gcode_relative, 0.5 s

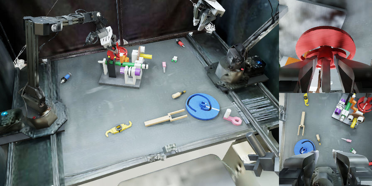R 16 -237 350, -1 38 -93, 100 1 0, 29. L 285 60 96, -11 -34 -93, 97 -24 -2, 28. Camera -712 228 864, 64 -19 -74, -29 -96 0

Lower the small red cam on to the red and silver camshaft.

T2 G91 G1 X-0.2 Y0.0 Z-9.2 A0.0 B0.0 C0.0 S22.6
